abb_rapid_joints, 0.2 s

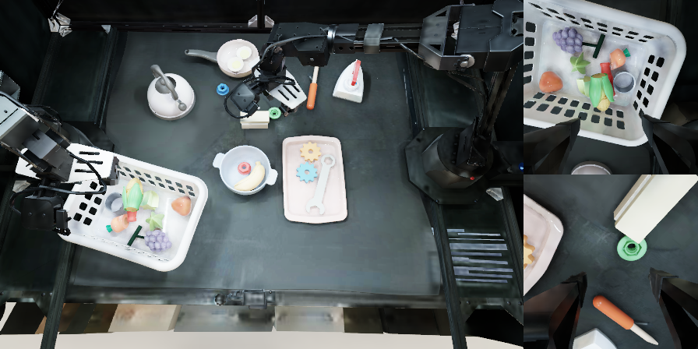R joints -17 22 -2 0 71 -55, 125 -48 76, 0 -3 -100, 77 63 -2, 52. L joints -34 -29 34 -1 85 56, -113 302 186, 0 0 -100, 3 100 0, 62. Camera -318 -13 784, 35 0 -94, 2 -100 0
T_ROB_R: MoveAbsJ [-17.4,21.8,-2.3,0.1,71.5,-55.5], vmax, fine, tool0;
T_ROB_R: g_MoveTo 51.5;
T_ROB_L: MoveAbsJ [-34.3,-29.3,33.8,-1.3,84.8,56.4], vmax, fine, tool0;
T_ROB_L: g_MoveTo 61.7;

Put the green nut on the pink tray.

T_ROB_R: MoveAbsJ [-18.9,22.9,-4.3,0.4,71.3,-60.8], vmax, fine, tool0;
T_ROB_L: g_MoveTo 62.7;
